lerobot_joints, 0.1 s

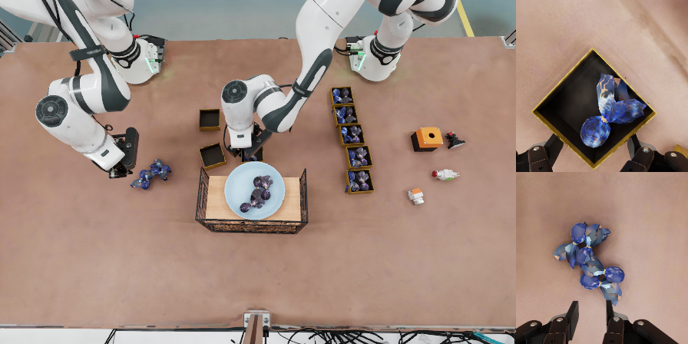R joints 7 8 4 -135 -1 143 -82, 500 -431 117, 0 0 -100, 100 7 0, 33. L joints -51 44 -6 -94 7 136 -108, 382 -37 16, 0 1 -100, 74 -67 -1, 73. Camera 825 29 934, -35 -2 -94, 0 100 -2
{"right_j1.pos": 6.8, "right_j2.pos": 8.1, "right_j3.pos": 4.1, "right_j4.pos": -134.5, "right_j5.pos": -1.2, "right_j6.pos": 142.6, "right_j7.pos": -81.7, "right_grip.pos": 37, "left_j1.pos": -51.4, "left_j2.pos": 44.1, "left_j3.pos": -6.1, "left_j4.pos": -93.7, "left_j5.pos": 6.9, "left_j6.pos": 136.2, "left_j7.pos": -108.1, "left_grip.pos": 82}

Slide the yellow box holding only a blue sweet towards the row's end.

{"right_j1.pos": 6.8, "right_j2.pos": 8.1, "right_j3.pos": 4.1, "right_j4.pos": -134.5, "right_j5.pos": -1.2, "right_j6.pos": 142.6, "right_j7.pos": -81.7, "right_grip.pos": 37, "left_j1.pos": -48.5, "left_j2.pos": 39.1, "left_j3.pos": -7.0, "left_j4.pos": -102.5, "left_j5.pos": 7.1, "left_j6.pos": 140.8, "left_j7.pos": -103.1, "left_grip.pos": 82}
